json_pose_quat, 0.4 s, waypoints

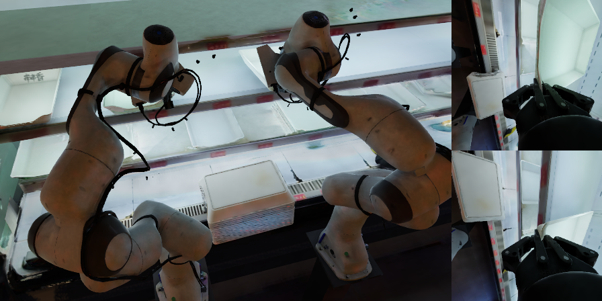R 357 -135 544, 49 2 -87, 87 0 49, 7. L 360 256 548, 50 0 -87, 87 3 50, 8. Camera -560 295 1135, 72 -19 -67, -26 -97 0
{"right": {"position": [0.357, -0.135, 0.544], "rotation": [0.171, 0.680, 0.688, 0.187], "gripper": 0.007}, "left": {"position": [0.360, 0.256, 0.548], "rotation": [0.185, 0.674, 0.693, 0.177], "gripper": 0.008}}

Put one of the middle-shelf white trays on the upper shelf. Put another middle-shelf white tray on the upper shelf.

{"right": {"position": [0.449, -0.146, 0.524], "rotation": [0.208, 0.676, 0.675, 0.212], "gripper": 0.000}, "left": {"position": [0.448, 0.253, 0.526], "rotation": [0.210, 0.675, 0.674, 0.213], "gripper": 0.000}}
